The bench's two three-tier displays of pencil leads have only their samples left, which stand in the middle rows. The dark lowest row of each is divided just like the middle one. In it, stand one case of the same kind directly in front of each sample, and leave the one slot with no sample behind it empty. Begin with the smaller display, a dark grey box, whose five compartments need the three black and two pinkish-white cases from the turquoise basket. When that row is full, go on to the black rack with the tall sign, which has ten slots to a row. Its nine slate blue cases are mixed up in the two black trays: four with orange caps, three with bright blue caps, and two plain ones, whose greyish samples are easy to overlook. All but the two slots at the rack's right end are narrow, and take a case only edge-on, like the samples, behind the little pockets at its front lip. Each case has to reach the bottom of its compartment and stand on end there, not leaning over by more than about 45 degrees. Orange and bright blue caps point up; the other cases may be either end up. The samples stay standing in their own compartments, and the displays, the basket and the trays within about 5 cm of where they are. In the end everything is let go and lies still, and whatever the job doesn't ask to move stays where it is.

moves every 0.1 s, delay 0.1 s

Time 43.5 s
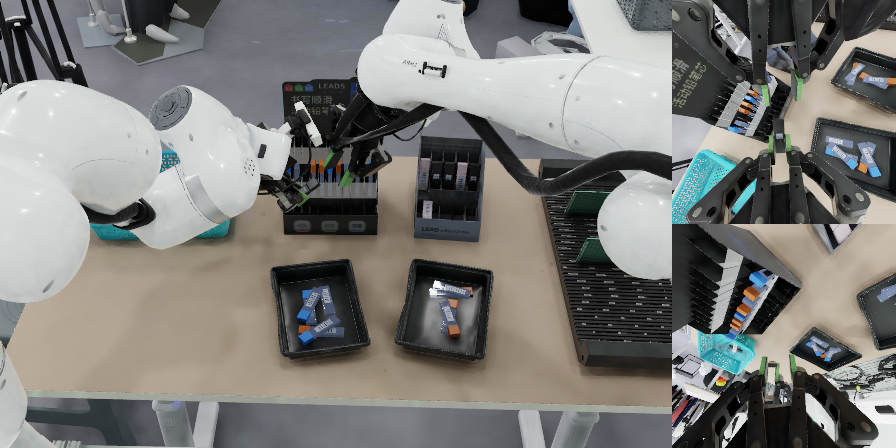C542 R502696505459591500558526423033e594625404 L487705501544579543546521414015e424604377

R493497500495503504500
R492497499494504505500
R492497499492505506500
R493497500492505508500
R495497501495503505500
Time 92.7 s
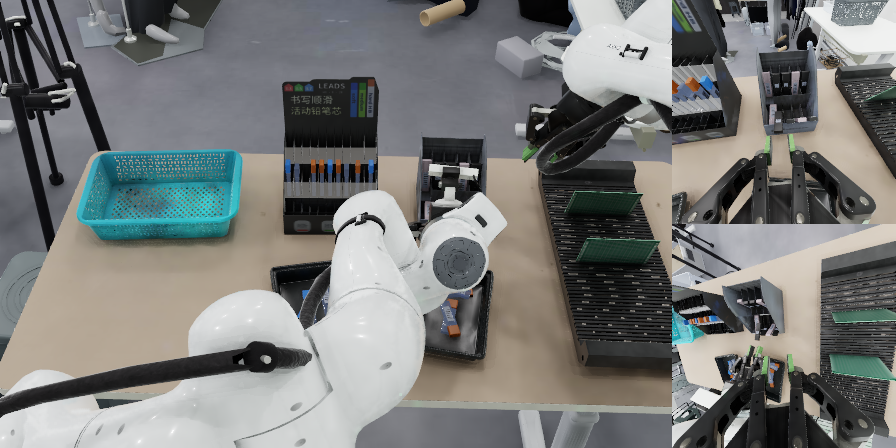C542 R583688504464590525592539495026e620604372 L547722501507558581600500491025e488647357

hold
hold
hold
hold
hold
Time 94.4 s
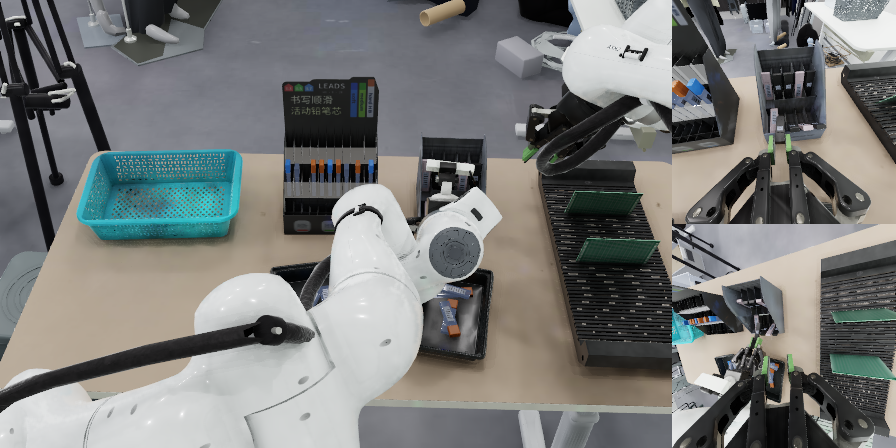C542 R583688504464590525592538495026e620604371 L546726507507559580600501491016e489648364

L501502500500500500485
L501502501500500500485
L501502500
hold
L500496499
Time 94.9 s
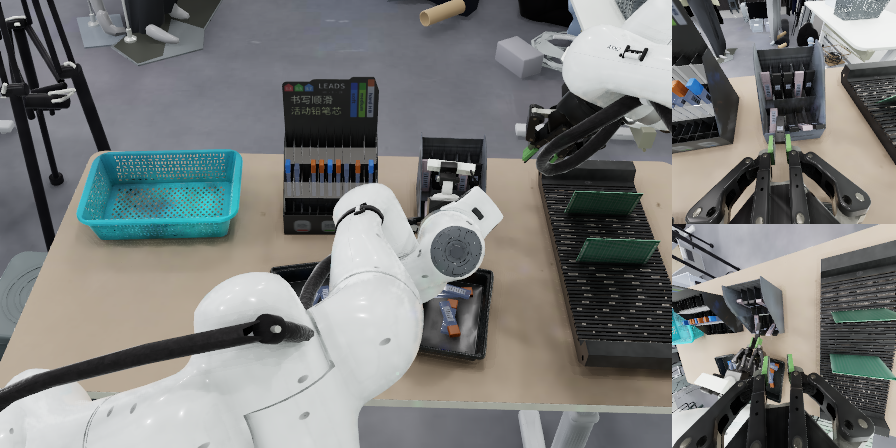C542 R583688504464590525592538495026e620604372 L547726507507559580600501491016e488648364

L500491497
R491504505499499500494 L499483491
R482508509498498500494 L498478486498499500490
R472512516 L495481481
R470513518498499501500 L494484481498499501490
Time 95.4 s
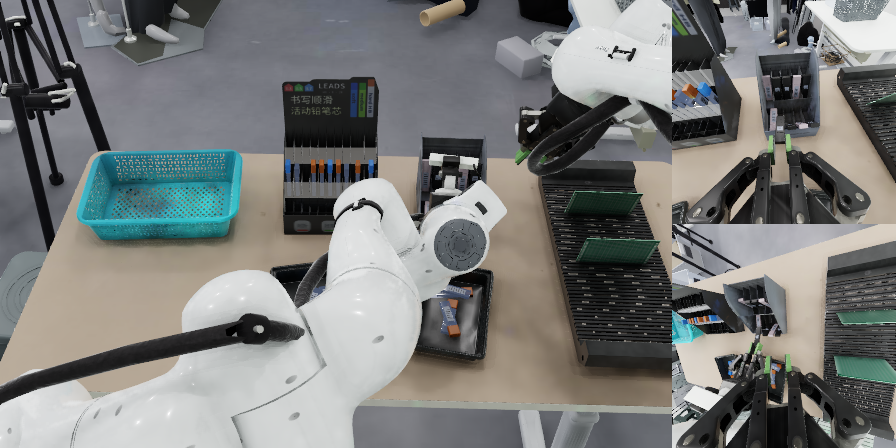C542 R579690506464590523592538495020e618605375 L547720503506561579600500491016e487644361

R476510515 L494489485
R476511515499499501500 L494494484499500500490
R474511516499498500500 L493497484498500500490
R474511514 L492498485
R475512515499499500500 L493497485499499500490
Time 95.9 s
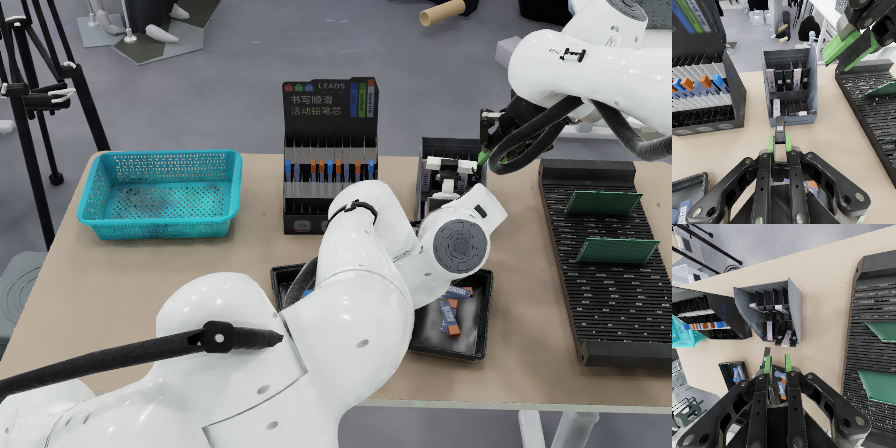C542 R565696513463591520592538497020e612609385 L544718494506563577600501492016e483638355

R476513514499499501500 L493499484499499500490
R481510511 L494499487
R484516509 L494498488498499500490
R485518507499499500500 L493498488
R483526505 L493500484498499500490
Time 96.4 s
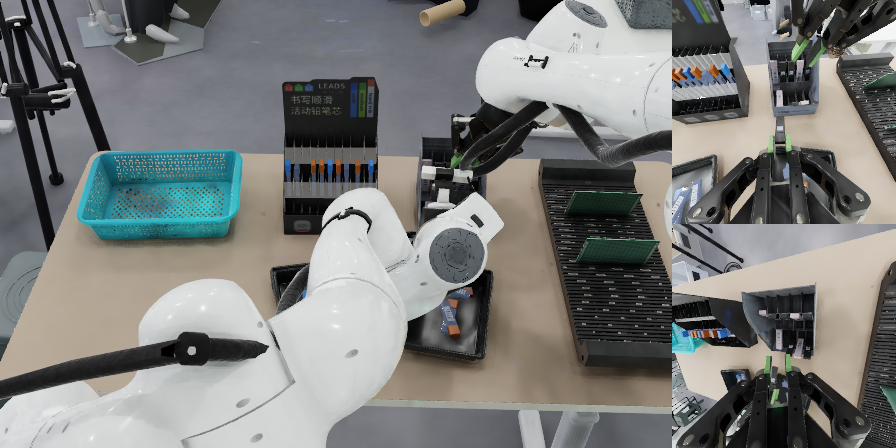C542 R556703518463591519592538498020e607613393 L542718488505565576600501493016e480635350

R485527506 L493499483498499500490
R492523503 L493499487497499500490
R492520501 L494498489
R492521501 L496498493
R494519501 L498498497
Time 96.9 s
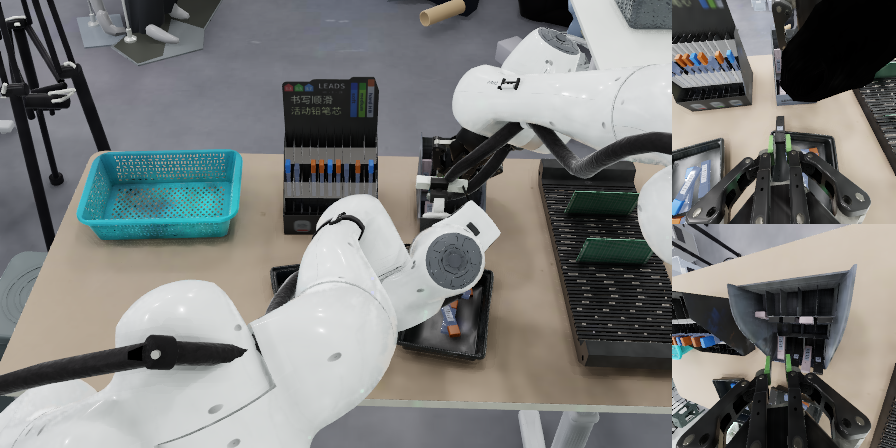C542 R550715519463591518593538498020e603617398 L539719481504568573600501494016e477632347

R496511501 L500497501
R497508501 L499498502
R497508501 L500498501
R497511501 L500498501
R498508501
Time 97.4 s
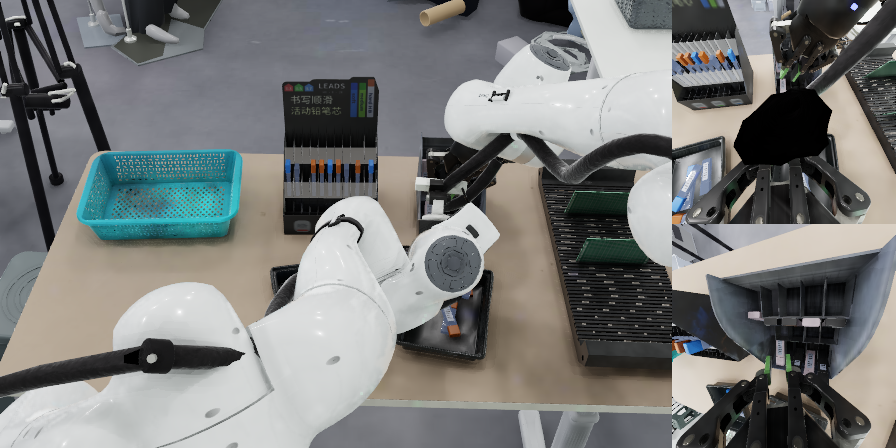C542 R548721519463591518593538498020e602619401 L539719480504568573600501494016e477632346

R498506501
R498506501
R497509501
R498508501
R498504501
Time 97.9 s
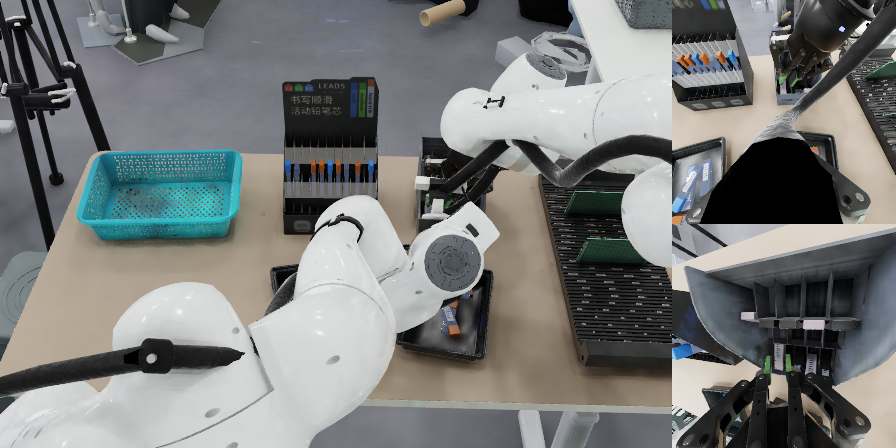C542 R547725519463591518593538498020e601620402 L539718481504568573600501494016e477632346

hold
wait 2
R499503501
R499506501500499501500
R499506501
R498505501500498501500
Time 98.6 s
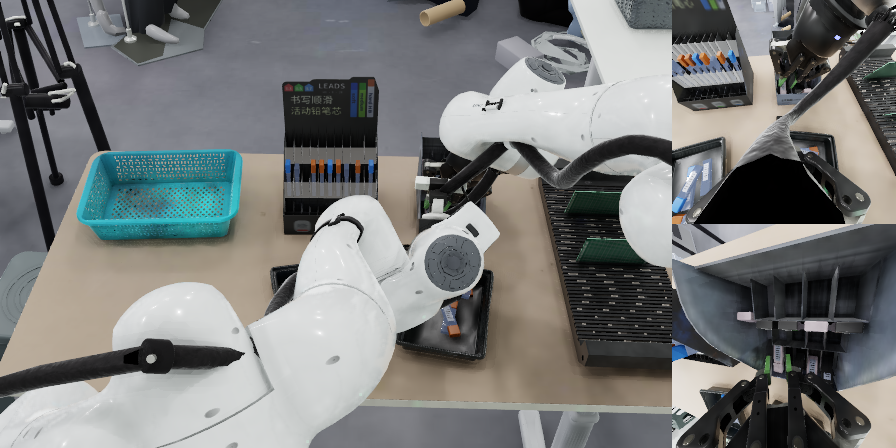C542 R547727519463591518592538499020e601621403 L539718481504568573600501494016e477632346

R498504501
R498505501
R498505501
R498502501
hold
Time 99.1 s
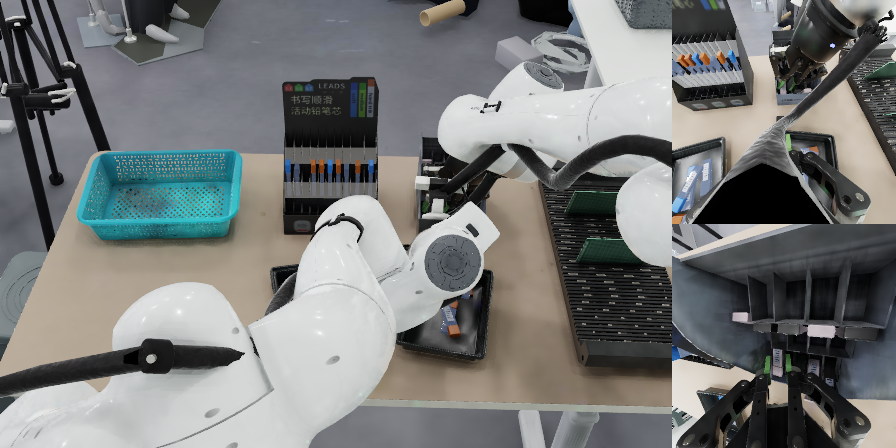C542 R546729519462591517592539500020e601622404 L539718481504568573600501494016e477632346

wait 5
R500500500500500500505
R500500500500500500505
hold
hold
hold
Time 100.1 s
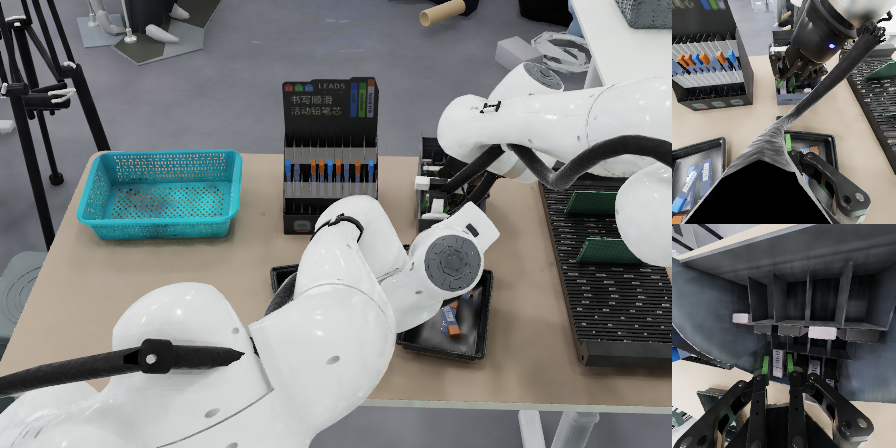C542 R546729520462591517592539500025e601622404 L539718481504568573600501494016e477632346

hold
hold
hold
hold
hold
R500500500
R499500500
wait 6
R500502500
R500504500
R500505500
R499505499
R500505499
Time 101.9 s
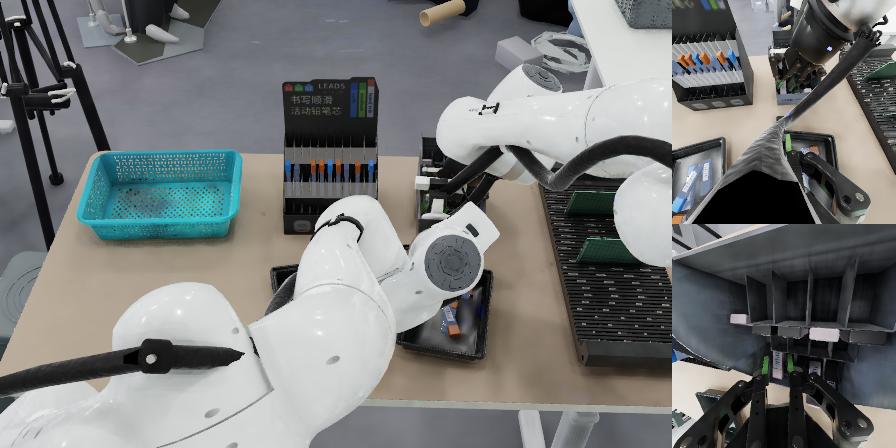C542 R546730520462591517592539500025e600623405 L539718481504568573600501494016e477632346

R500505499
R500500500
hold
hold
hold
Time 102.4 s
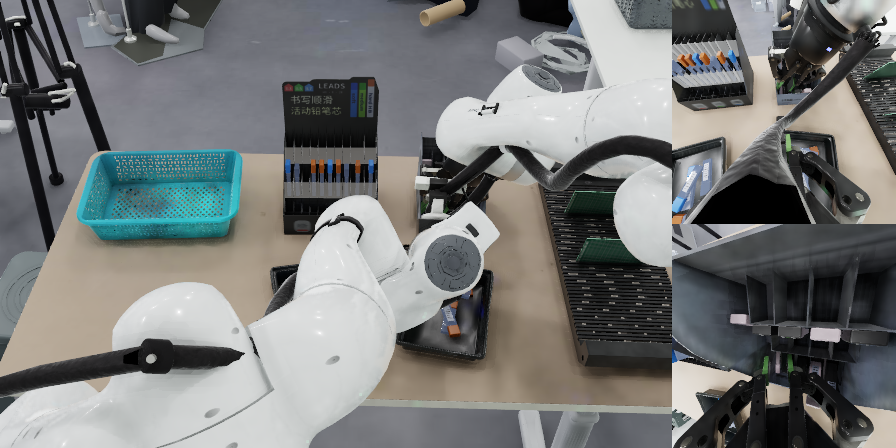C542 R546730520462591517592539500024e600623404 L539718481504568573600501494016e477632346

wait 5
R501494499
R502489499
R505481497
R506478495
R507477491
R507476489
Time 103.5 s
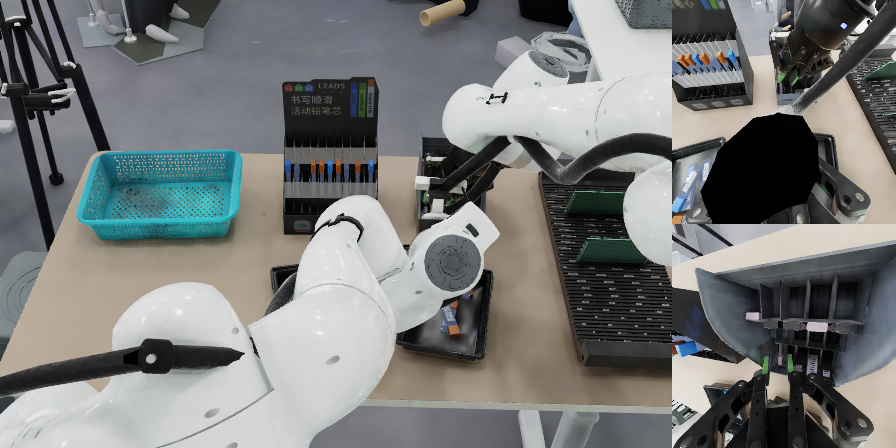C542 R547722519461591517592539500024e602620402 L539718481504568573600501494016e477632346

R505485491497509499500
R503493493495516498500
R499501494494519496500 L501498494
R499499494494519497500 L501495488
R501498494494519497500 L501493484
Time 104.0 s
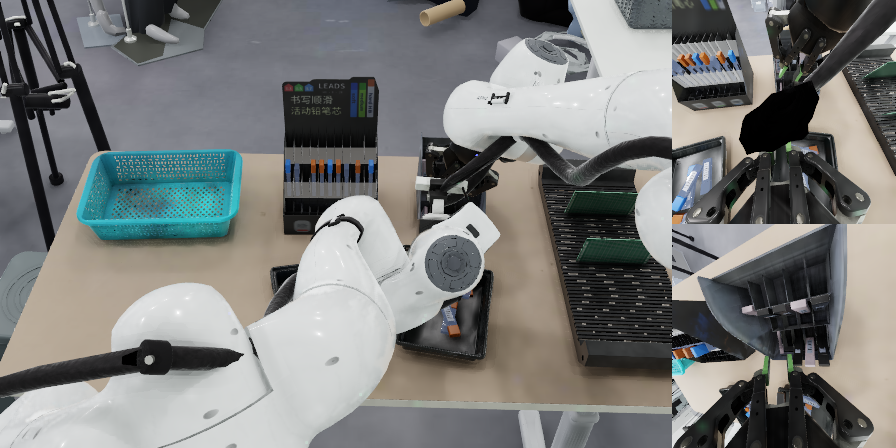C542 R548717516468593518590536477024e602617397 L539718479504568573600501494016e476632345

R502498494494518497500 L500493486
R500499494494518496500 L500494489
R499499494494519497500 L501494489
R500499495494519497500 L501495489
R500501495494519497500 L501495490
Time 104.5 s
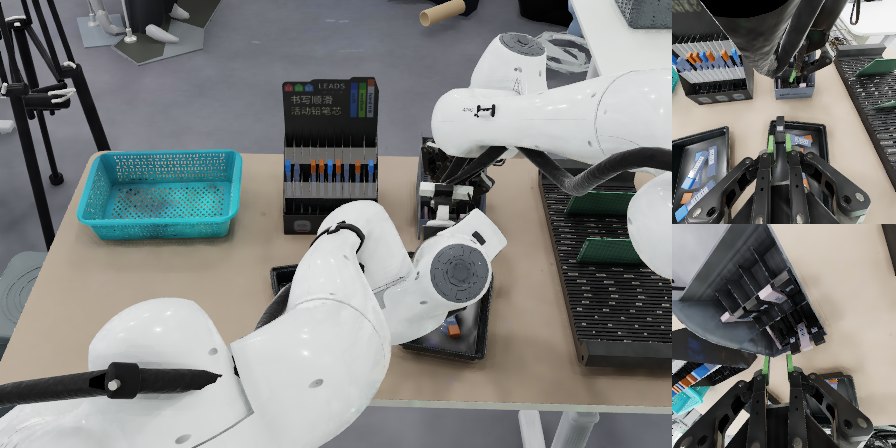C542 R548717513479596517578527444024e599616395 L540715472504568573600501494016e473630340

R500501496494518497500 L500498495
R499501496494518497500
R500502496494519497500
R499503496494519497500
R499503497494518497500
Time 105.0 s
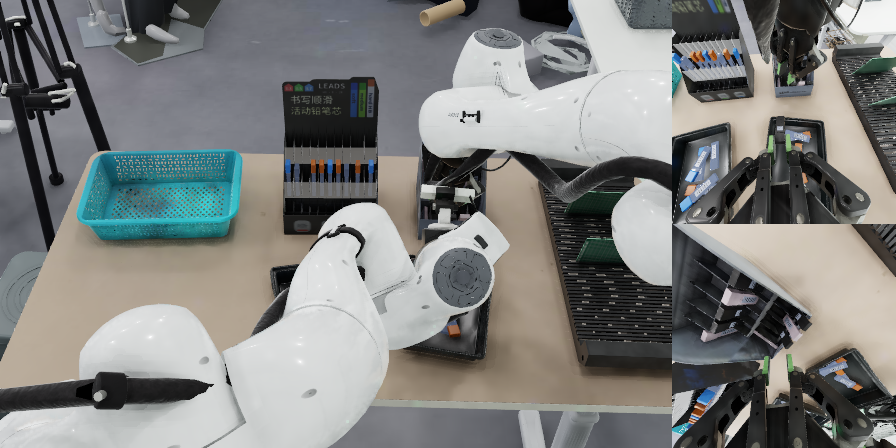C542 R548718511488599511555516418024e596618396 L540714470504568573600501494016e472630338

R500503498494518497500
R500503498493519497500
R499504498494519497500
R498504498494518497500
R498504498494518497500
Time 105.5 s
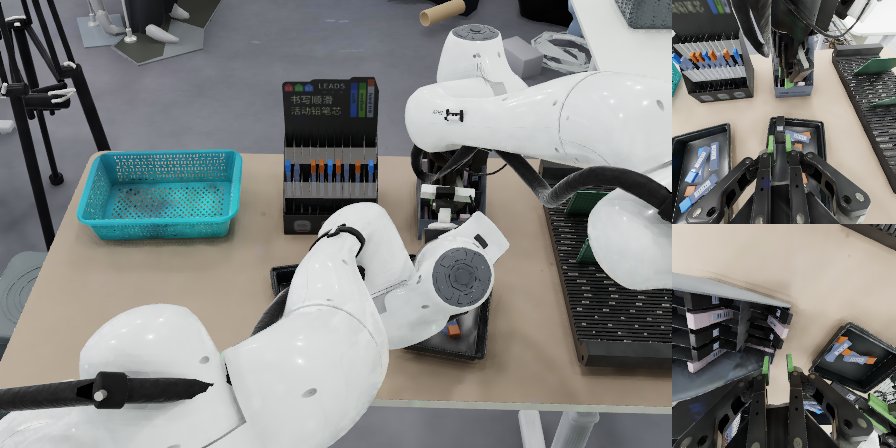C542 R548720509496600503524503403024e591622399 L540714470504568573600501494016e472630338

R499503498493519498500
R499503499494519498500
R499505499496512499500
R498506499498505499500
R499507499499504500500
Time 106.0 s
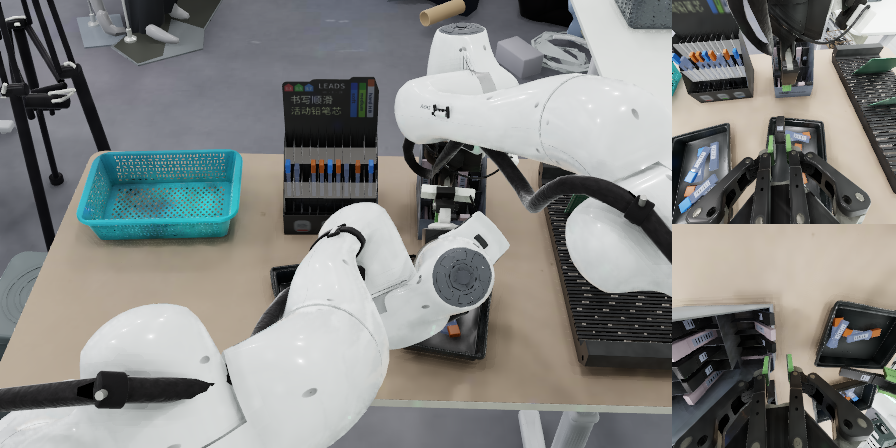C542 R548723508500600494497494400024e588626402 L540714470504568573600501494016e472630338

R499503500
hold
hold
hold
hold
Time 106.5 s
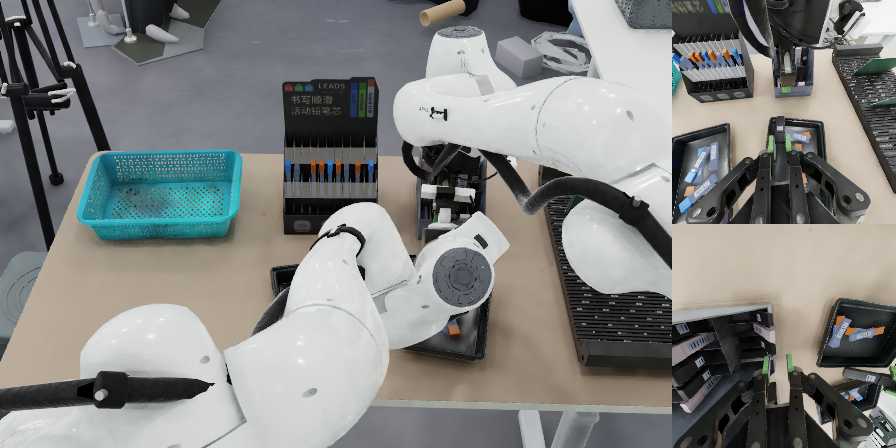C542 R548724508500600493494493400024e587628403 L540714471504568573600501494016e472630338

R500503499498500500500
R500506499496500500500
R499505500497500500500
R499505501
R499506500
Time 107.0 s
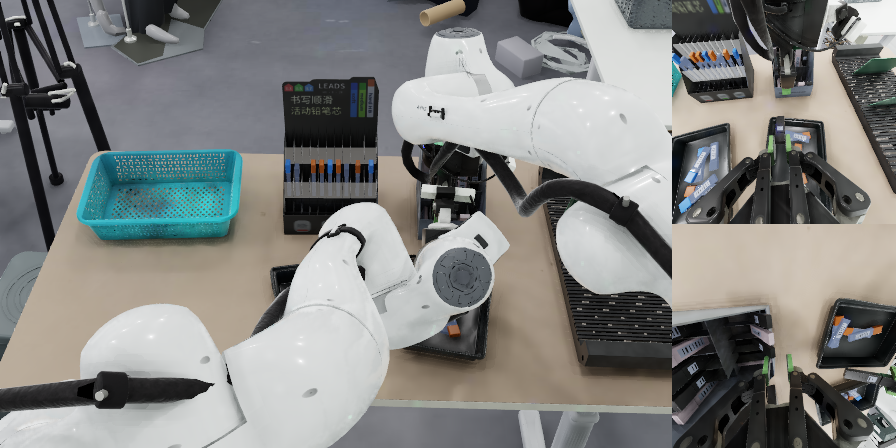C542 R548726508500599489494490401024e587629405 L540714471504568573600501494016e472630338

R500507499
R499507500
R499506500
R499507500
R500507499
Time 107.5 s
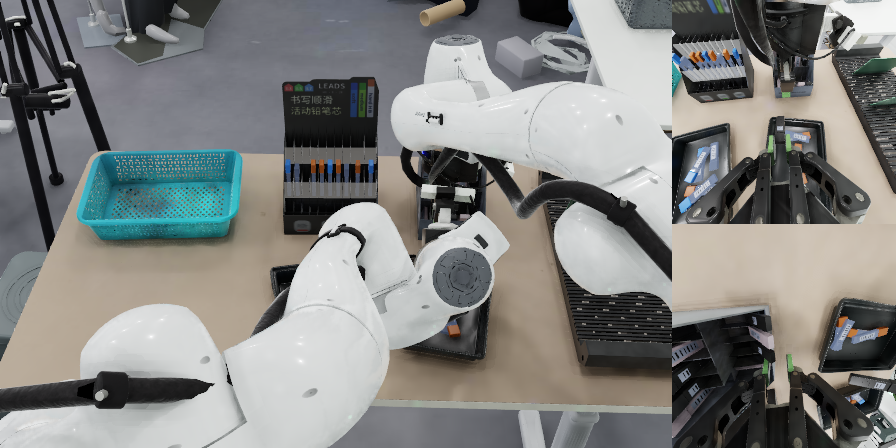C542 R548729508500599489494489401024e586630405 L540714471504568573600501494016e472630338

R500507499
R499506499
R499507500
R499507500
R499509500
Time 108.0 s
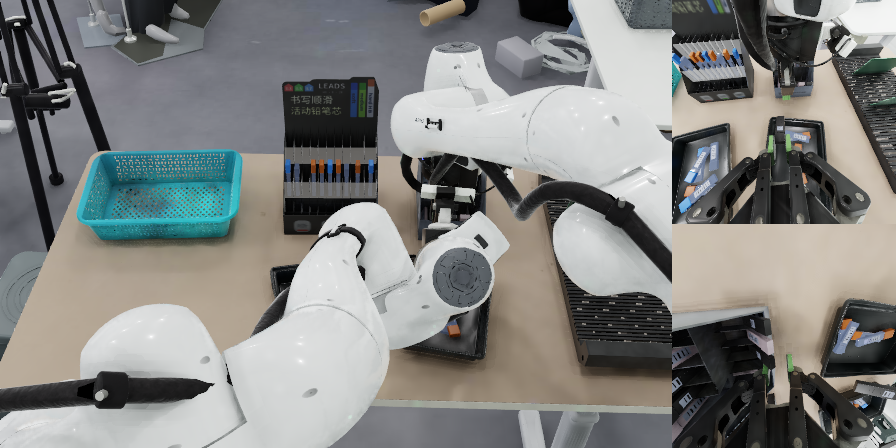C542 R548732507500599490494490401024e586630405 L540714471504568573600501494016e472630338

R500500500
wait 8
R500501500502500500500
R500501500504500499500
R500501500505500499500
R500501500505500499500
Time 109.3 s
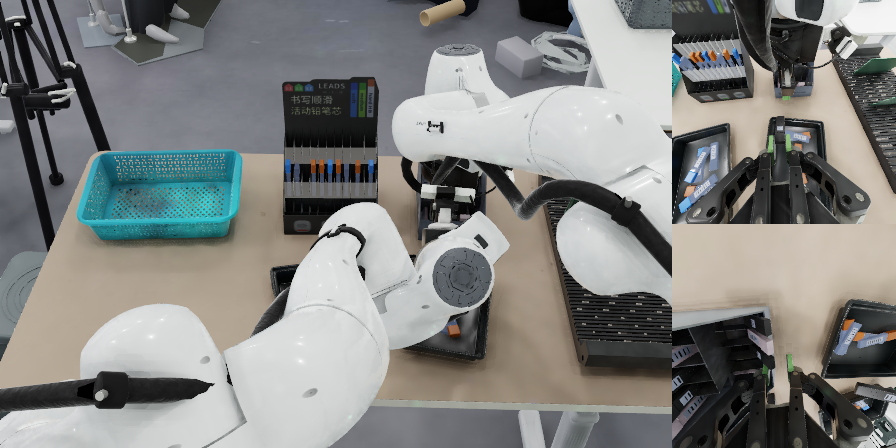C542 R548732507500600493494493400024e587629404 L540714471504568573600501494016e472630338

R500503500503500500500
R500504500
R500505500
R500500500
hold
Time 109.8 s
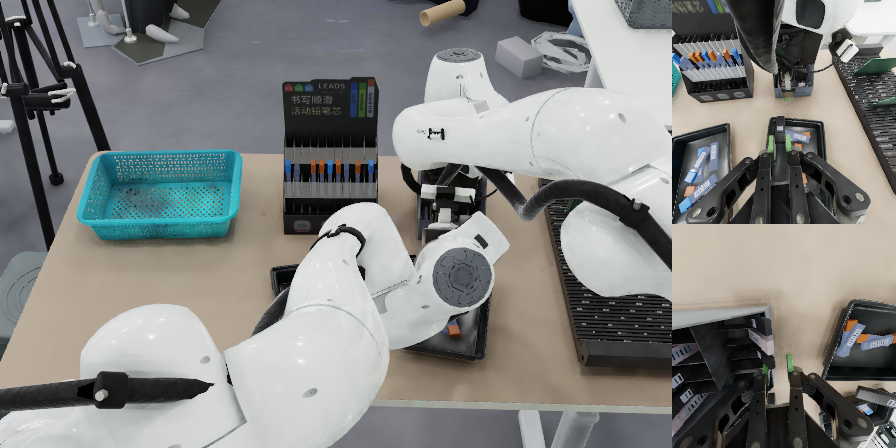C542 R548732507500600496494496400024e587627402 L540714471504568573600501494016e472630338

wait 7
R500492500
R500485500
R499476502
R500474502
R499475503501498500500
R498478504501496500500
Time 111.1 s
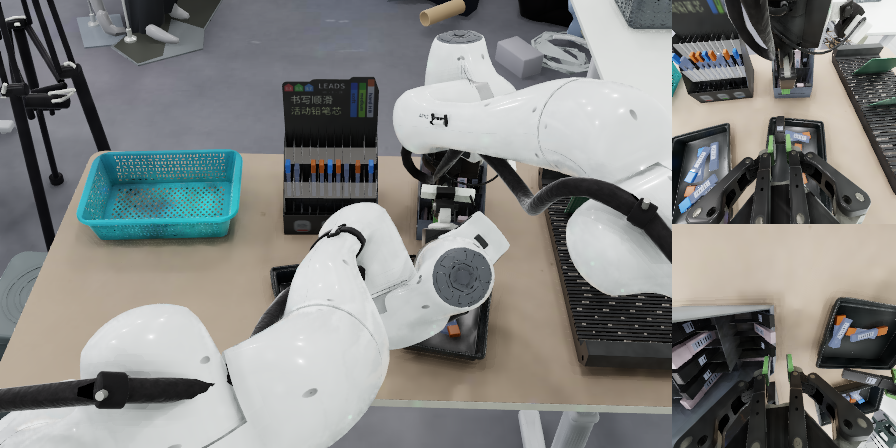C542 R548723508500600496494496400024e588625401 L540714471504568573600501494016e472630337

R497485504501489499500 L500500493
R498492503502482498500 L500500486
R498499504503480498500 L498499480
R498499504503481498500 L497499481
R499498503502481498500 L497499483501499500490
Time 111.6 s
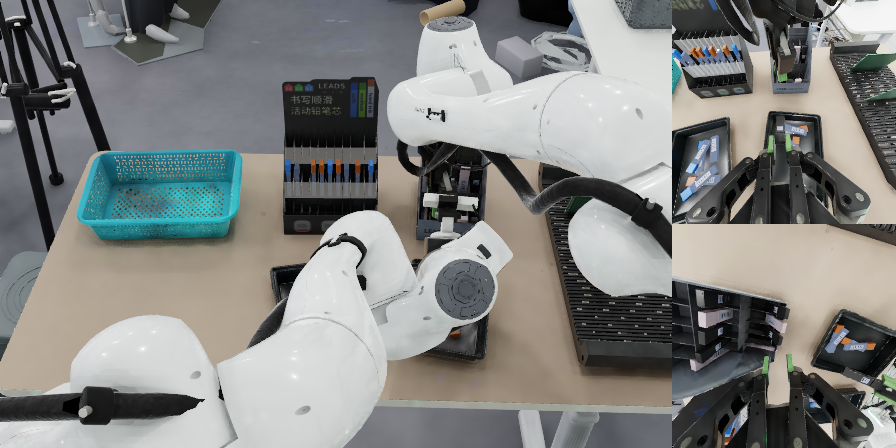C542 R546719509503600500520499402024e588625400 L541714465504568573600501494016e471630334

R498497504503480498500 L498499483
R498497504503480499500 L498499482502500500490
R498498503503481499500 L497499483
R498498503502481499500 L496500486
R498497504503480498500 L498499488501500500490
